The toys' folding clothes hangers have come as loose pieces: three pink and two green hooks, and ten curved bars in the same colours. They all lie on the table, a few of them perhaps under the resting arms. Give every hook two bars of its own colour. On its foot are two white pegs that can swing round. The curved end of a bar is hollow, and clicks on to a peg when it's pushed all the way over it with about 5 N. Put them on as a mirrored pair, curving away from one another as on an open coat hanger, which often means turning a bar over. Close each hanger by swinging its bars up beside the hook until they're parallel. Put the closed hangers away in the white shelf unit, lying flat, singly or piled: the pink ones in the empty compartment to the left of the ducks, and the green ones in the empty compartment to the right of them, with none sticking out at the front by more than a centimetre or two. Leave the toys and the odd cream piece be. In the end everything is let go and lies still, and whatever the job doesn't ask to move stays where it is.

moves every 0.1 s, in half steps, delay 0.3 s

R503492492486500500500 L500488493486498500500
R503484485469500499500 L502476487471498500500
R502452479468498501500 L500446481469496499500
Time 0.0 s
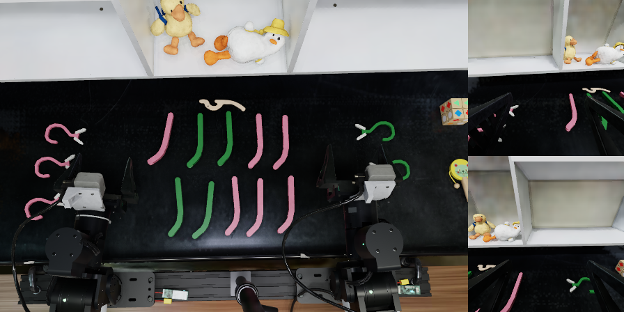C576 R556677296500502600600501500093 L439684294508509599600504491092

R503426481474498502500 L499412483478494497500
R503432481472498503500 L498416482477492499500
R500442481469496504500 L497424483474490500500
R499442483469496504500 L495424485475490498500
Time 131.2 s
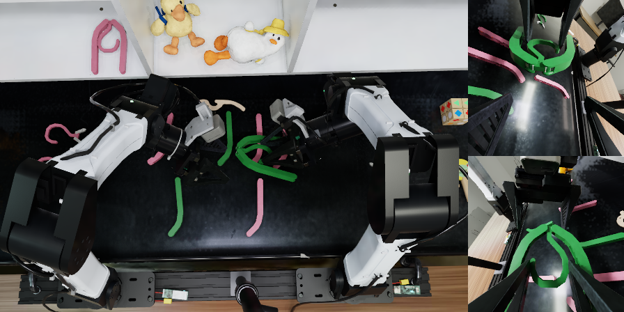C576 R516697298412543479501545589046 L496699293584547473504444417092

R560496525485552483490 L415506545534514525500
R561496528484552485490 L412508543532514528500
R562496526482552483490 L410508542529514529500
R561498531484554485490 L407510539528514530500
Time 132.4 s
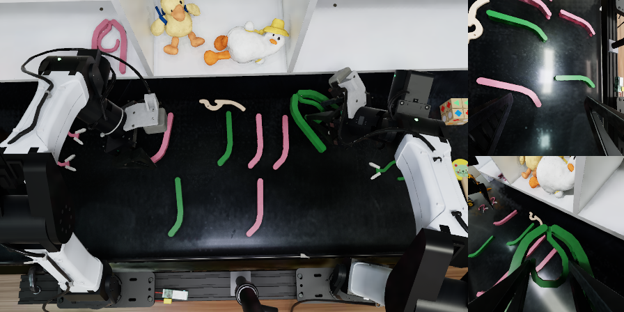C576 R542690318436564544571526566046 L458703302555579474503467406092

R555510551493558486490 L398508531517510533500
R548510558494558484490 L397510533517510535500
R540512562495558482490 L397510533517510535500
R534516568495560482490 L396508534517510535500
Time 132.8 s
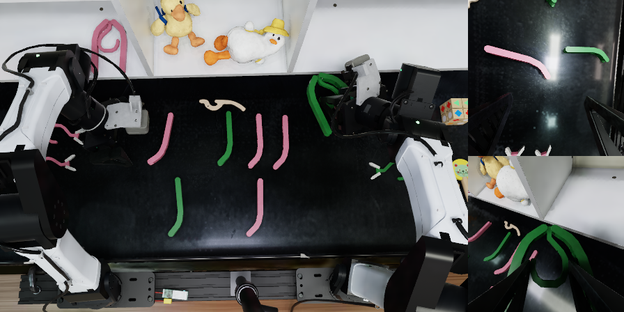C576 R550689327455568558587519545046 L445705304542588476502473404092

R533514577498562482490 L393508535517510535500
R528510585500552486490 L393508535517510535500
R526510591500542488490 L393506532517510535500
R522512591501530491490 L396506530515510536500
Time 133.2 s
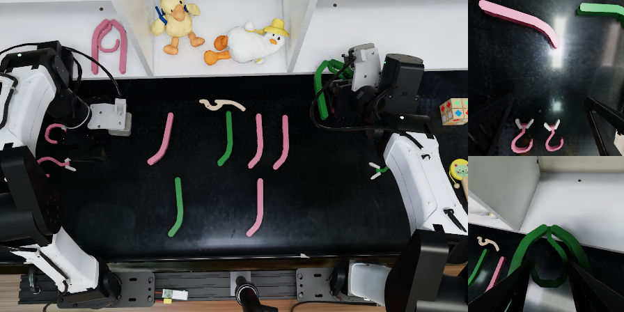C576 R553691335476571566597511523046 L432708306527594480500479402092

R512512587502520494490 L400504528515510536500
R508510575502514497490 L410504524515510536500
R507508567502510497490 L419504518512508537500
R506506557502508497490 L430504509510508535500
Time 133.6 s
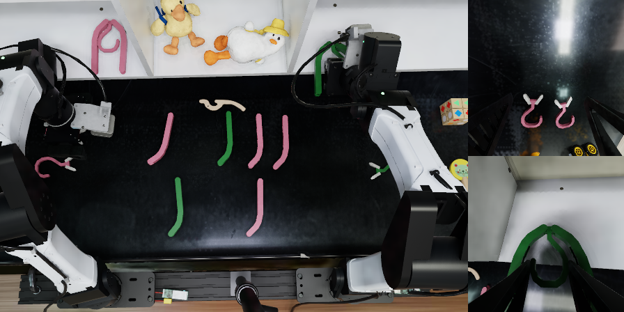C576 R555694348490572568600506508046 L419711310511598485497485401092

R504506553503506499490 L437500502509506534500
R502506544503506499490 L443494503510506535500
R502506540501506498490 L447486504514506538500
R500506536501506498490 L453478505515506539500
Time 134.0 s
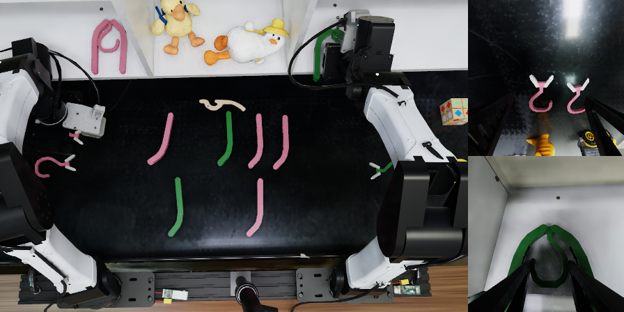C576 R555696356493572569600505505046 L410715313496599491493491401092

R501504534 L456472505515506539500
R502510530 L462472506514504533500
R501512527 L467474507513504528500
R502516526 L468476508510502521500
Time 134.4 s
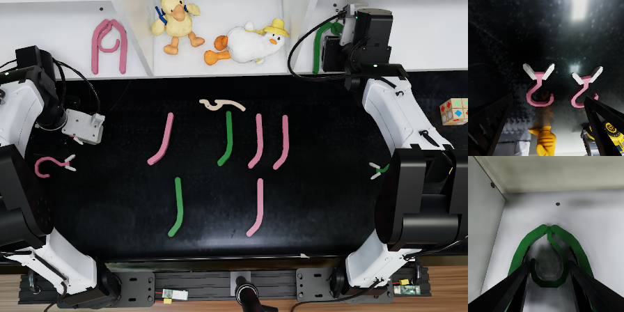C576 R555696360493572569600505505046 L404718313481598496490493401092

R501514527 L472478510509500515500
R502510526 L476476511509500511500
R502506523 L480476508508498510500
R502506518 L484478506507498507500
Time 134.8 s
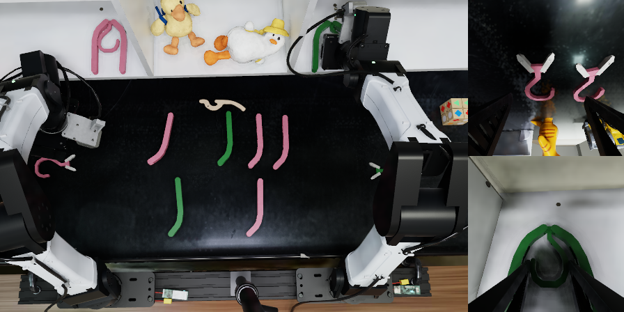C576 R555698362493572569600505505046 L401718313471596499487495401092

R501506517 L484476506507496507500
R501506517 L484478506507496507500
R501506517 L484478506507496507500
R502506511 L487478508507498507500
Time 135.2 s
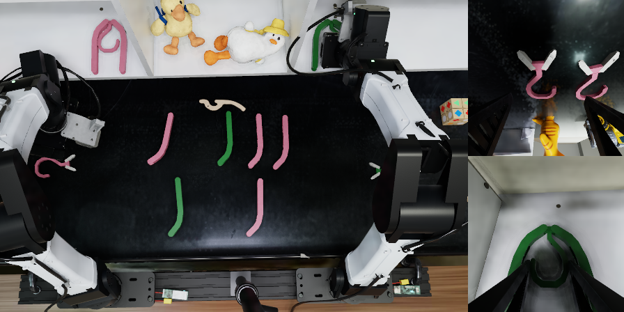C576 R555698363493572569600505505046 L400718314470595500486495401092

R504506505 L490480508507498504500
R503504502 L494486506505498503500
R502504501 L495492504
R501504498 L496496502
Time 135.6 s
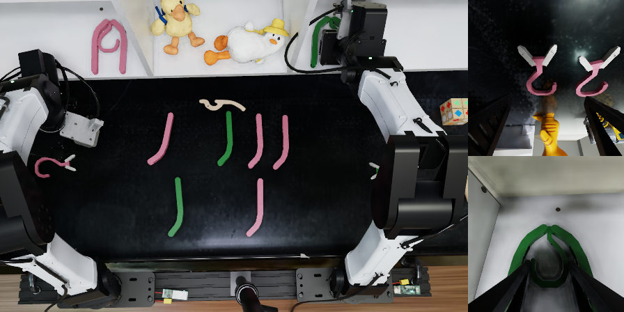C576 R555698365495572570600505503046 L399717314468595501486496401092

R499504497 L498498503
R499504497 L498498503
R499504497
R499504497
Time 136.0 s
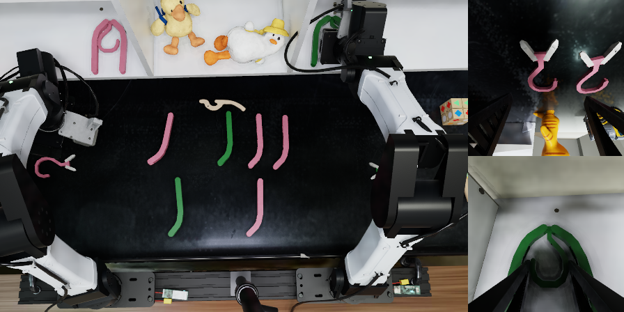C576 R556698365495572570600504502046 L399716314467594502486497401092

R499504497
R499504497
R499504497
R499504497500500500514 L493510503501498498475
R499504497500500500511 L486522503500498500475
R499496497500500500509 L486528500500498500487
R499488497 L490538493
R499478497510500499500 L498544489491500496500
R498470499519500500500 L502550482486502496500
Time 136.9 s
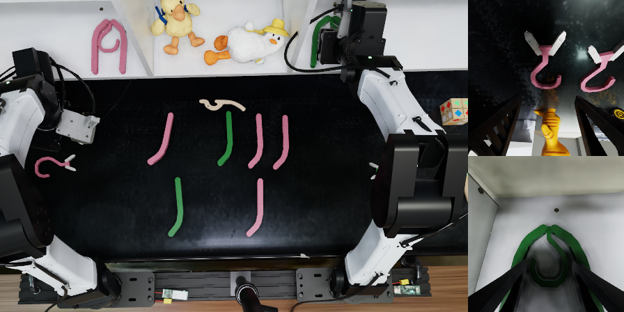C576 R556699365495572570600504502057 L397715316466594504488500401068

R499472494521500502500 L505550482484502495500
R499474487512500500500 L505548484486502496500
R499466490509500501500 L506548487488502497500
R500462493509500501500 L505548492488504497500
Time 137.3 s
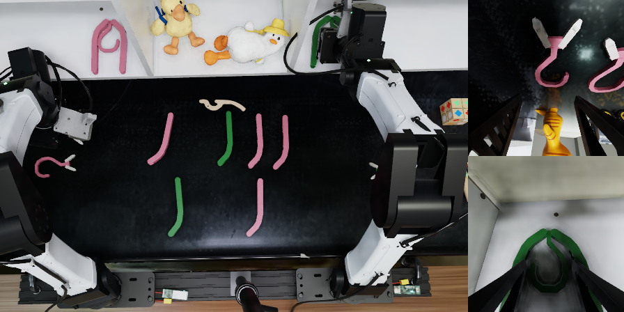C576 R556699366496568573600504502057 L395717318465594507489503401067

R500464493507500500500 L505548489488504497500
R500464493507498500500 L506544487488504497500
R499468497507498500500 L507536486488502497500
R499482497 L507534483488502497500
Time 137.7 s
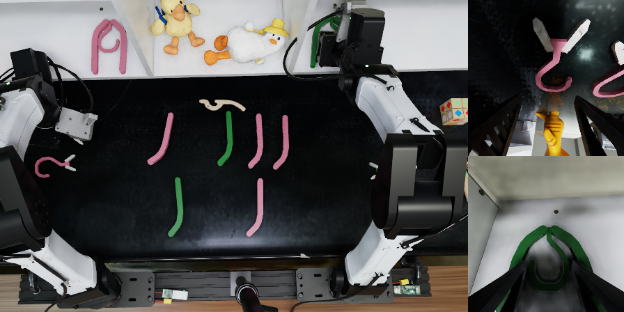C576 R556699366496567574600505502057 L395719318465594506490503401067

L507534483488504497500
R499506497 L508532484488504497500
L507532483488502497500
L507528486491502496500
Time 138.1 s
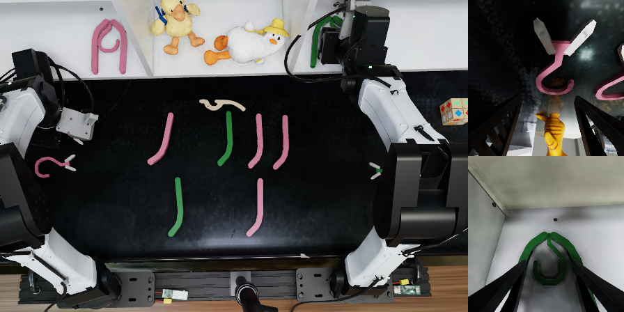C576 R556694365496564576600504502057 L395720319465594506490503401067

L506518487492502497500
L505510489
L504508493
L503506495
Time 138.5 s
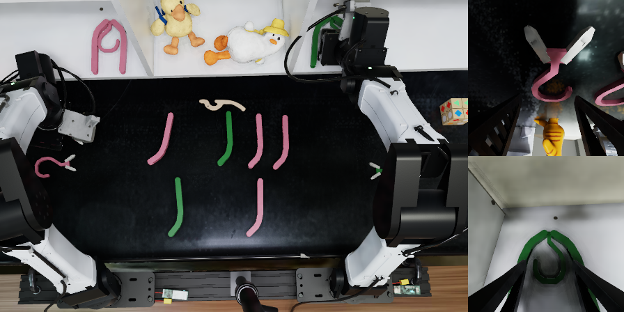C576 R556695365496565576600504502057 L395723318466594503489500401067

L504504498
hold
hold
hold
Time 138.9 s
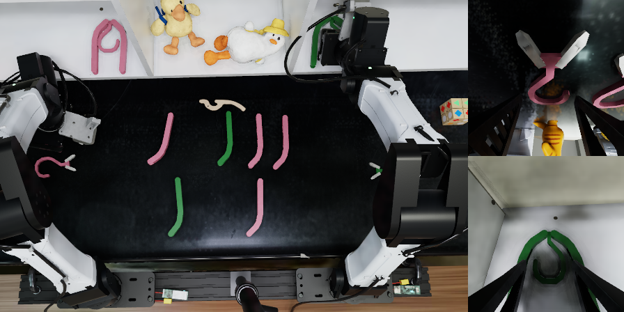C576 R556695365496565576600504502057 L395724317467594502489498401067

R501500506500500500536
R501500510500500500536
R500500519498500499517
R499498531
R499496545498502496500
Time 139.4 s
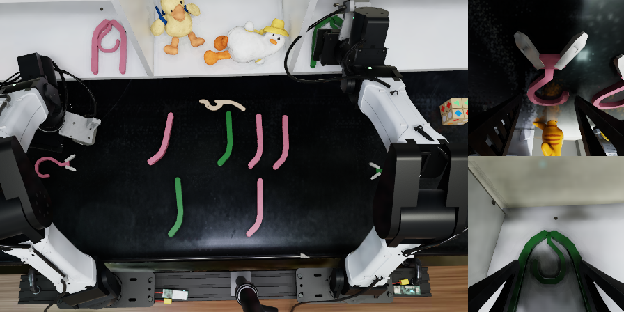C576 R556695365496565576600504502083 L395724317467594502489498401067

R498504554496502495500
R496512550493502496500
R495512544494500494500
R496512538496500495500
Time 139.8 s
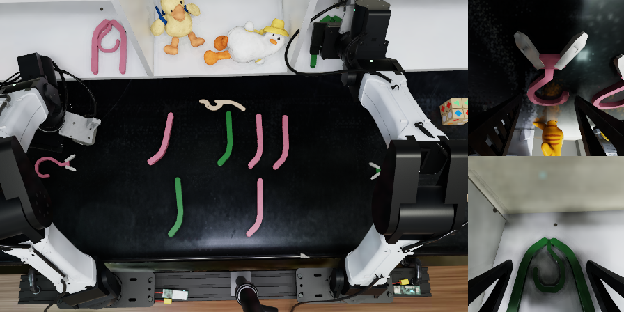C576 R556693368496564576600504502092 L395724317467594502489498401067

R497510534496502495500
R497520527496502495500
R497526519
R496530517
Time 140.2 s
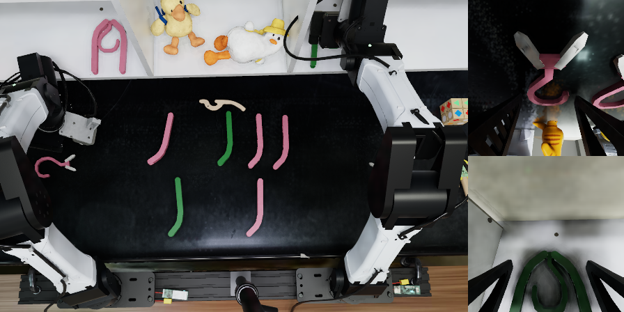C576 R555693374496566575600503503092 L395724317467594502489498401067

R496530517
R496530517
R496530514
R497528512
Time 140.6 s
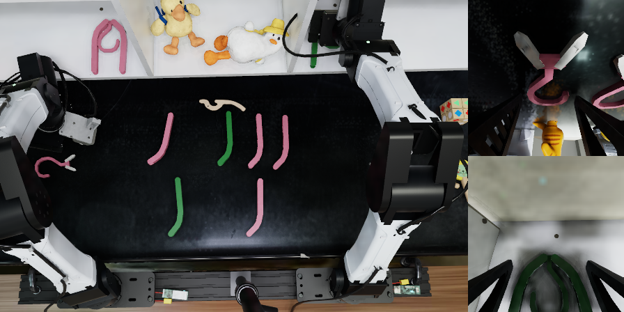C576 R555694375497567575600502503092 L395724317467594502489498401067

R496526509
R496526509
R496524509
R497524508
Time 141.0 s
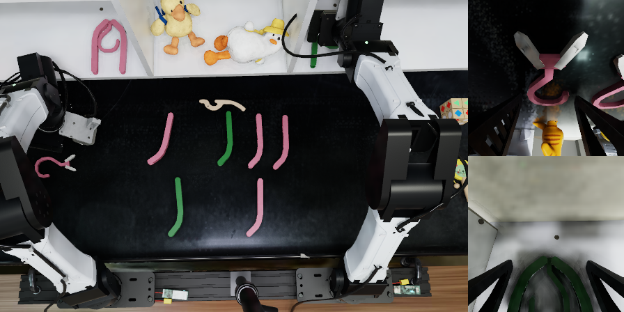C576 R555696376497566575600502503092 L395724317467594502489498401067

R497524508
R497518508
R499502509
R500492507
R499494504
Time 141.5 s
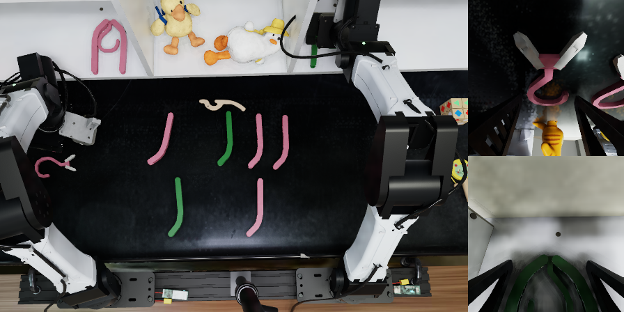C576 R555699376497568574600501502092 L395724317467594502489498401067

hold
hold
hold
R500500500499500502480 L499500502500500500460
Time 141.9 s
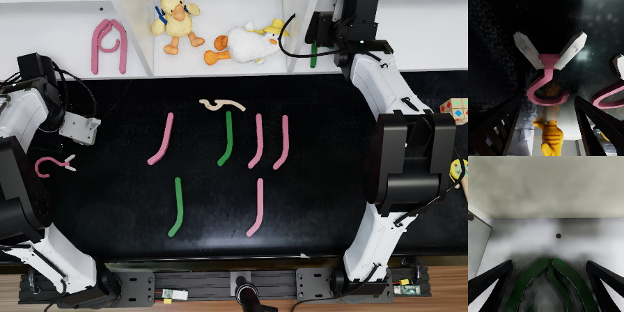C576 R555699377498567574600500502092 L395724317467594502489498401067

R500500500499500502480 L499500502502500501460
R500500500499500502490 L499500502502500501460
R499504497 L500500500502500501460
R499504497 L500500500500500500460
L499500497
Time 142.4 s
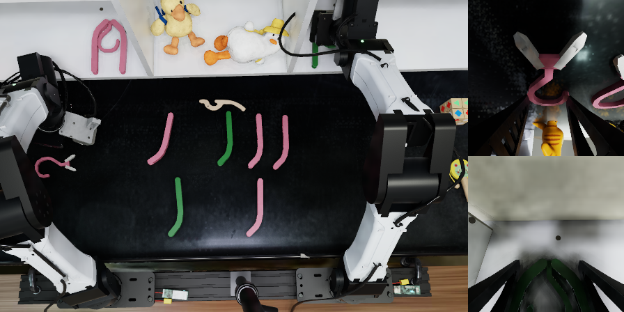C576 R555698378498567575600500502073 L395724317467594502489498401046

hold
hold
L501476498
L501452498
L523438494503488499490
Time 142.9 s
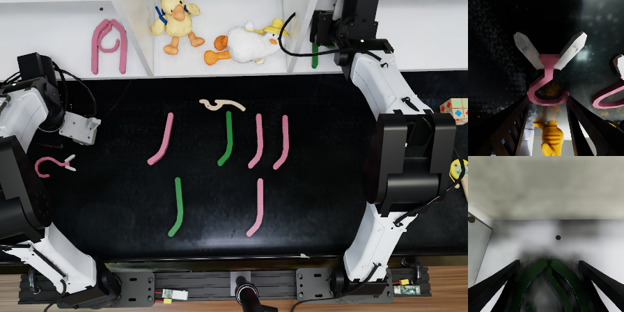C576 R555698377498567574600500502072 L395724317467594502489498401046

L542426499512476503490
L559434501518464505490
L565448502520458506490
L560466496519452508490
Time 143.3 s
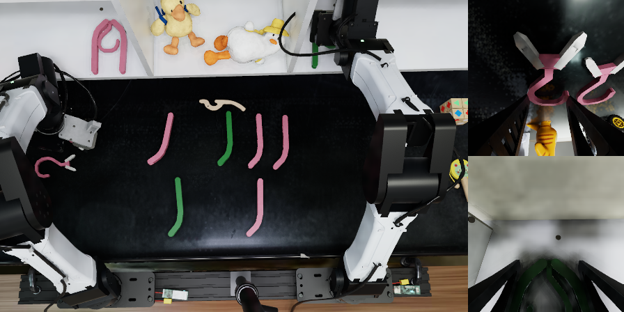C576 R555698377498567574600501502072 L398722312469595494491490401046

L556476491516450508490
L547482490516448508490
L540488490514448507490
L530494491513454506490
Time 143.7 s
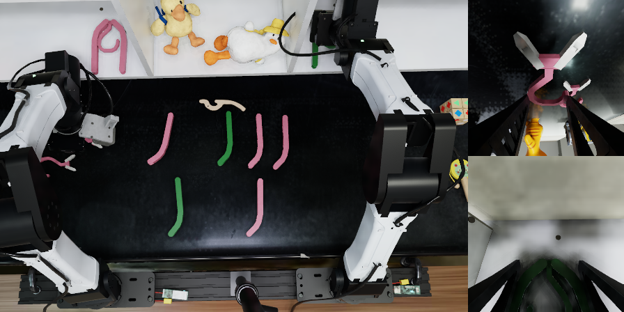C576 R555698377498567574600501502072 L409718310469595490508492401046

L526500493511460505490
L517508497508472503490
L511516495506484502490
L506520494502490501490
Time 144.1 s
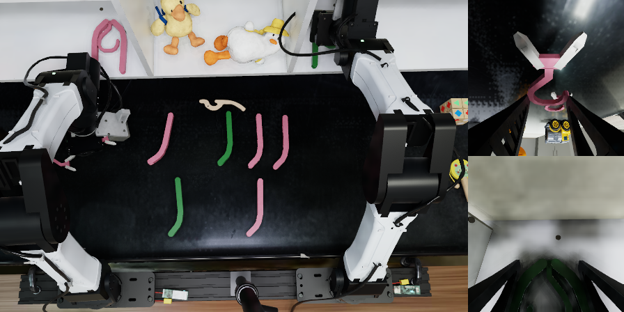C576 R555698377498567574600501502072 L416718308469594487530497405046

L504522493
L505520496
L505520496
L505520496
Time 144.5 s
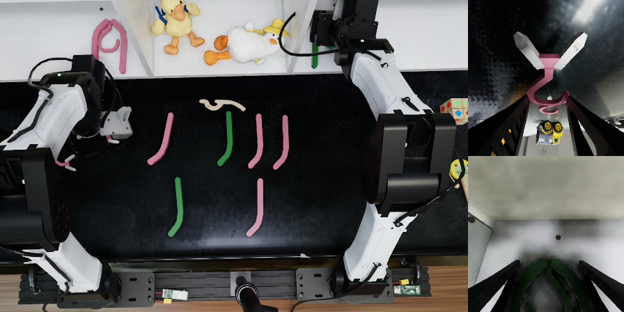C576 R555698377498567574600501502072 L417719308469594487538500408046

L505522496
L503516495
L504510493
L505506496
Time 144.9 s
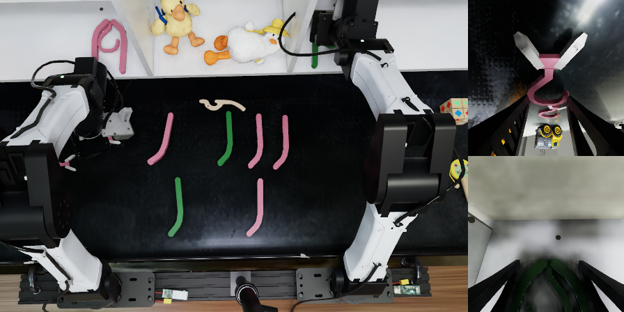C576 R555698377498567574600501502072 L417722308469594487539500408046

L504504498
L504504498
L504504498
L504504498
L502502497
hold
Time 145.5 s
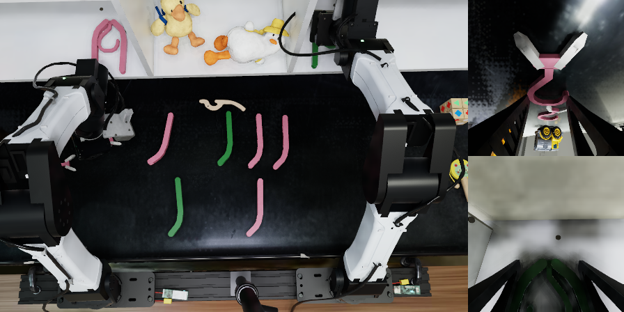C576 R555698377498567574600501502072 L417723307469594486539500408046

hold
hold
hold
R500502500500500500491 L499490502500500500523
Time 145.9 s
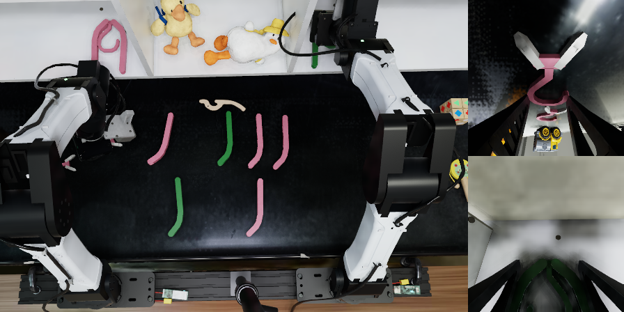C576 R555698377498567574600501502072 L417724307469594486539499408046

R500502500500500500491 L499480502500500500523
R500502500500500500495 L499462504502500501520
L500448507
L500444519509502501500
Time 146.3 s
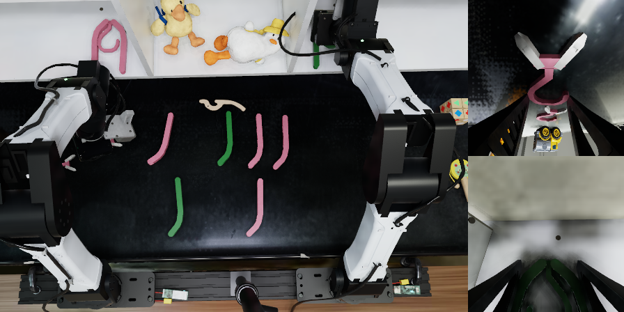C576 R555698377498567574600501502066 L417724307469594486539499408058

L501448527519500486500
L502454526526500472500
R499504497 L505460522526500460500
L501466513525502454500
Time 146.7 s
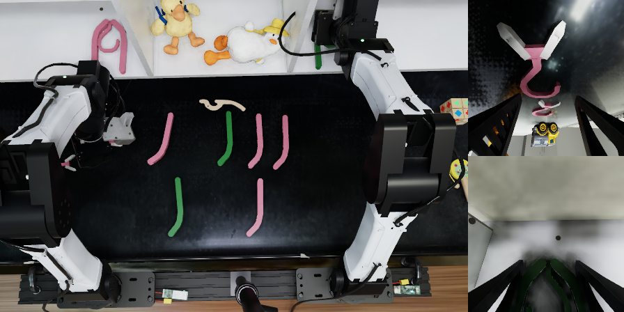C576 R555698378498567574600501502064 L417722304469593481539494408068

R501504498 L506476502522504452500
R501504498 L512478500523506450500
R499504497 L515476503523506450500
L517474504524506449500
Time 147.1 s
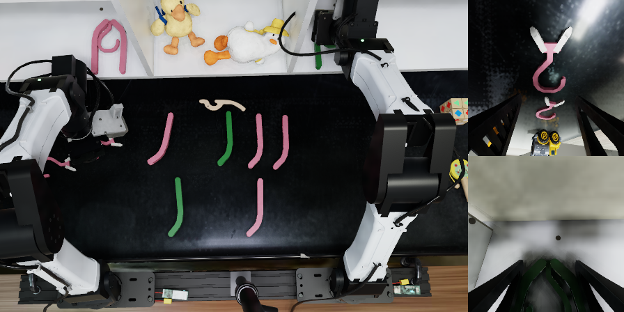C576 R555698378498567574600501502064 L417717307486599492541499409068

R499504497 L517474504526506450500
R501504498 L517474504529506449500
R501504498 L517472504529506449500
R499504497 L517472504530506450500
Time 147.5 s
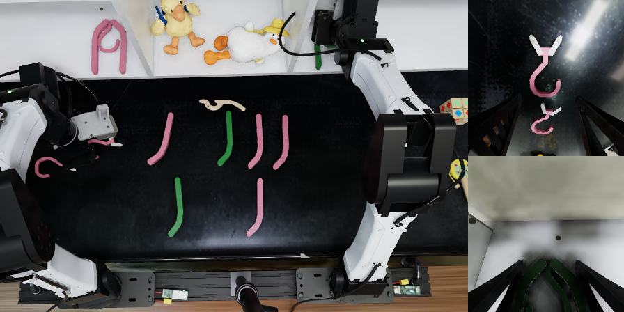C576 R555698378498567574600501502064 L418717306506600499541496409068

R499504497 L517474507531506449500
R501504498 L517478507531506449500
R499504497 L515482510531506449500
R499504497 L515490510529506449500
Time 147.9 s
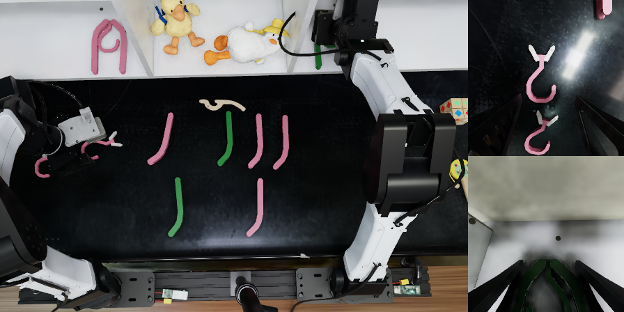C576 R555698378498567575600501502064 L420716305533594509541494409068

L513494509526504453500
L512494508525504459500
L510490507520502470500
L507488504515502481500
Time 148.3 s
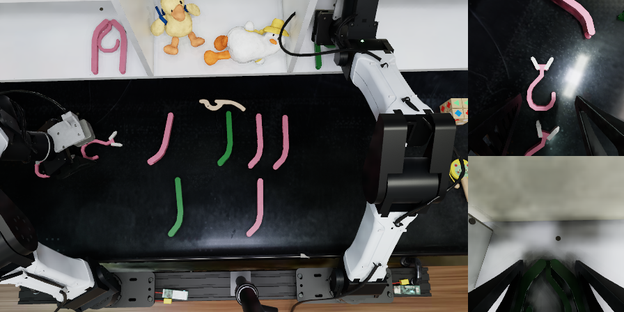C576 R555698378498566575600501502064 L420715305551584518540495409068

L504484505512502489500
L501488503508500491500
L499490502506498494500
L497490501504498493500
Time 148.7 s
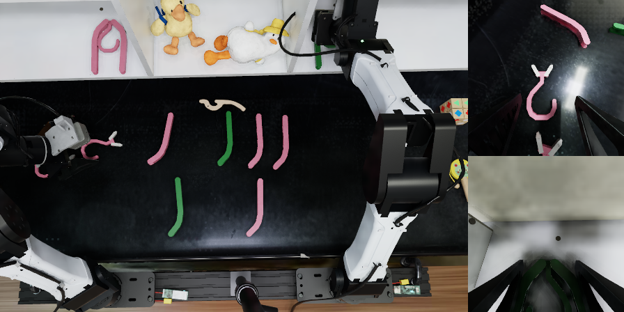C576 R555698378498566575600501502064 L422716306563574524538497408068

L498492499
L499494502
L499498502
hold
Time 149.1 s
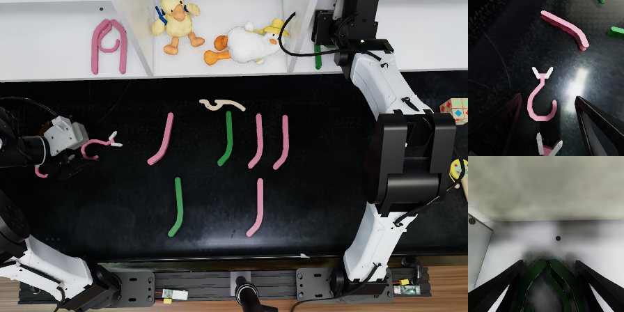C576 R555698378498566575600501502064 L422715306565572525538498408068

hold
hold
R501502498498500499494 L494512501
R501502498498500499494 L493522500499496502500
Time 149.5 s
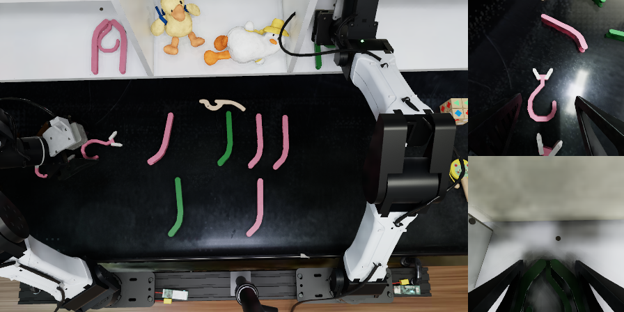C576 R555698378498566575600501502064 L422714306566570526538498408068

L490526501
L491524499
L495524497
L497522498
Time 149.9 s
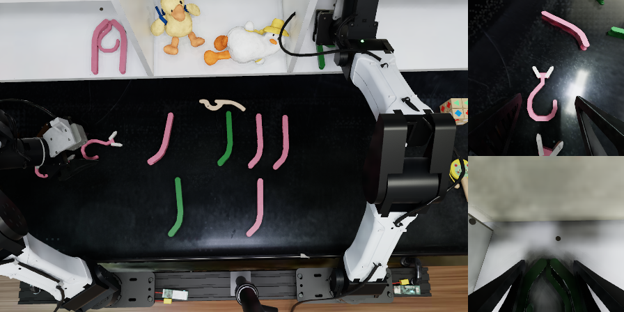C576 R555698378498566575600501502059 L421716306566570526539498408068

L497520501
L496520502
L496520502
L495518504
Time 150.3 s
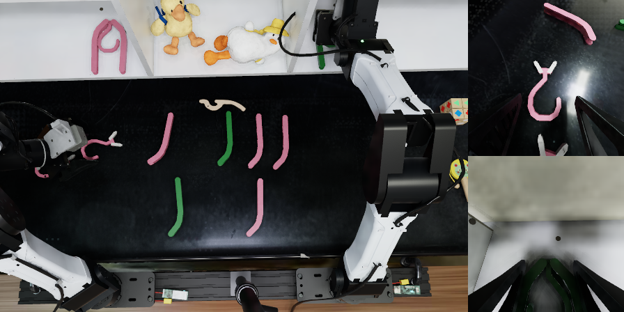C576 R555698378498566575600501502059 L420719307566570527539498408068

L496512502
L496508502
L496504502
L496504502
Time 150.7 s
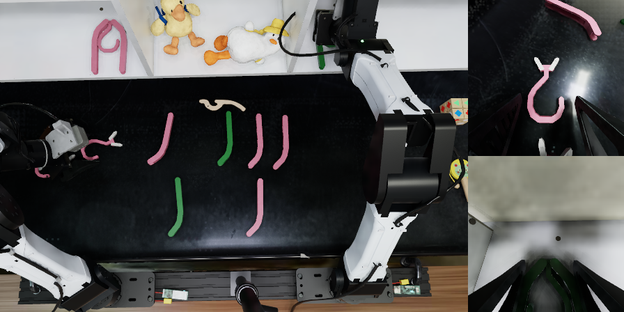C576 R555698378498566575600501502059 L420722307566570527539498408068

L496504502
L496504502
L497504501
hold
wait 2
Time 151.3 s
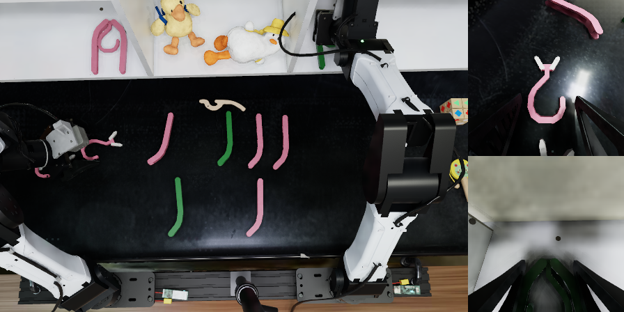C576 R555698378498566575600501502059 L420722307566570527540498408068

R500486500503500499533 L498502499500498500460
R500474500504500501533 L498502499500498500460
R499454502516500501517 L499500497498498499460
R499436502528500501500 L502500497498498499460
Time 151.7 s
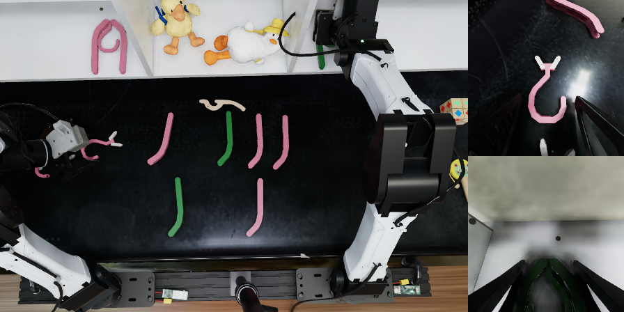C576 R555699377498567574600501502067 L420723307566571527540498408058

R500434488526500500500 L501476498500498500460
R499432476519500500500 L501452498500500500460
R503430463516500501500 L524442492502502501490
R506430454519502500500 L543436497508506505490
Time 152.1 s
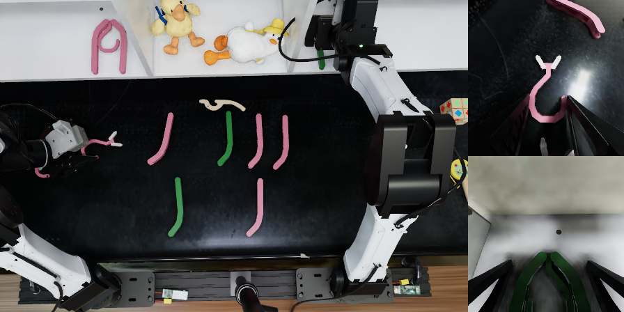C576 R555700375498567575600501502092 L420723307565570527540498408046

R508430448519502500500 L566442491508508505490
R508430448521502502500 L585456484505512503490
R507428449521502502500 L587464481504510501490
R506430451518504502500 L586466482504508501490
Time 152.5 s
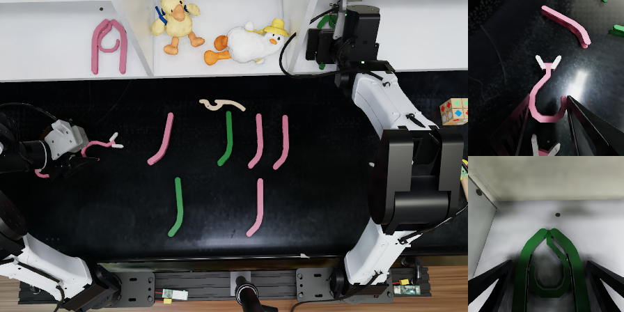C576 R555700366498568574600501502092 L423717305566571526540496408046

R503432452515504503500 L587468481503508499490
R500434452512506503500 L590468480504508498490
R496440452511506505500 L588470479502506497490
R492446454511508505500 L589472477502506497490
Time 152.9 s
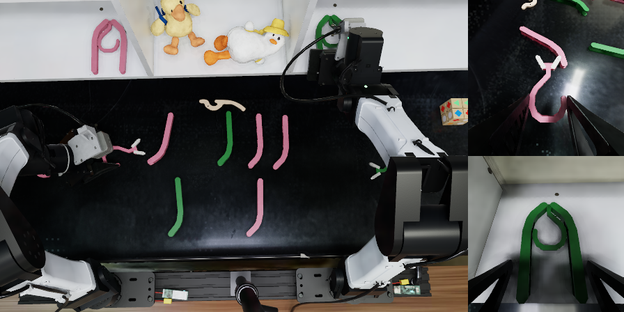C576 R555700354498569572600501502092 L437713301566572522534497406046

R485454457508508505500 L589472477501506496490
R476456460508506505500 L590474476499506497490
R470460466511504505500 L589476474499504497490
R468464469511502505500 L587478473498504499490
